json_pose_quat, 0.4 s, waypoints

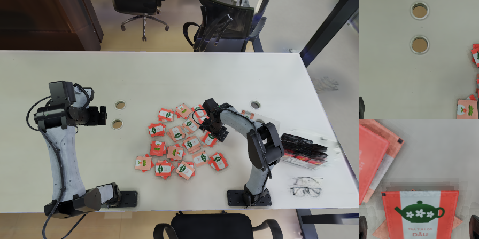R 310 -159 29, -1 0 -100, -58 -82 0, 90. L 273 356 305, 48 1 -88, 2 -100 0, 98. Camera -88 38 969, 46 -3 -89, -1 -100 2
{"right": {"position": [0.310, -0.159, 0.029], "rotation": [0.000, 0.953, -0.304, -0.006], "gripper": 0.090}, "left": {"position": [0.273, 0.356, 0.305], "rotation": [0.004, -0.969, -0.011, -0.248], "gripper": 0.098}}

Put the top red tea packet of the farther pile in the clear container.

{"right": {"position": [0.309, -0.160, 0.015], "rotation": [0.006, 0.953, -0.304, -0.006], "gripper": 0.079}}
